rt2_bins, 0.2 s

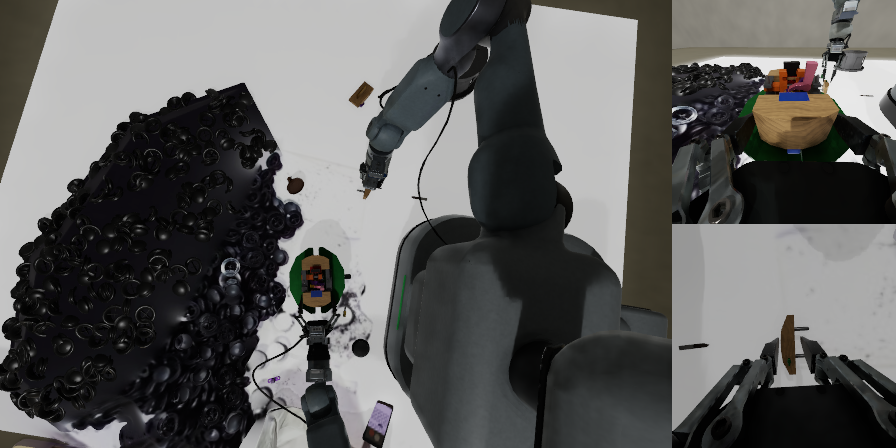R 172 -373 68, 2 26 -97, 100 -7 0, 32. L 288 19 166, 20 -94 -26, -98 -20 0, 91. Camera 246 -89 1187, 2 -12 -99, -99 -16 0

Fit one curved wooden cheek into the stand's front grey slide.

0 129 129 123 128 128 128 174 128 128 128 128 128 128 25
